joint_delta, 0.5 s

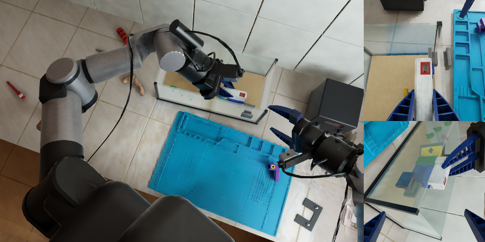R joints -75 -56 75 -63 -158 53 92, 498 -39 170, 8 88 -47, 14 46 88, 99. L joints -52 60 -36 -90 94 60 126, 491 119 153, 29 -63 -72, -90 -43 0, 22. Camera 127 12 1055, 21 17 -96, 64 -77 0

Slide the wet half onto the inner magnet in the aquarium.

R500500500500500500500499 L503505498481494500488478
